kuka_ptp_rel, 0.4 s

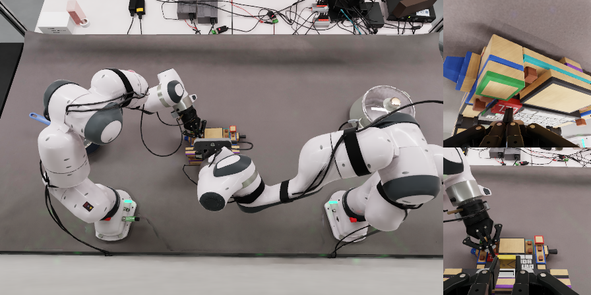R joints 61 13 28 -112 -58 111 115, 195 68 282, 72 3 -69, 4 -100 0, 24. L joints -37 25 3 -123 -48 116 -31, 302 139 68, -60 -39 -70, 54 -84 1, 1. Camera -154 26 1214, 34 1 -94, 1 -100 -1

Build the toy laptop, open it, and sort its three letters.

R: PTP_REL {A1 0.00, A2 0.06, A3 -0.02, A4 -0.01, A5 -0.03, A6 0.03, A7 0.05}
R: GRIP(0.1)
L: GRIP(0.0)
